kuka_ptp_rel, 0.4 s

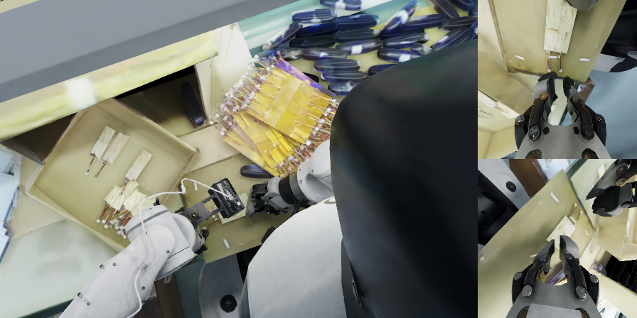R joints -51 -54 3 -111 -108 -35 19, 185 80 33, 0 68 -73, 61 58 54, 9. L joints 87 -29 -47 -132 60 -21 -64, 181 195 50, 6 -22 -97, -98 -21 -1, 12. Camera 121 130 1076, 16 -6 -99, -34 -94 0

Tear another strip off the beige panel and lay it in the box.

R: GRIP(9.3)
L: PTP_REL {A1 -0.25, A2 -1.29, A3 0.92, A4 1.41, A5 0.97, A6 -0.75, A7 0.12}
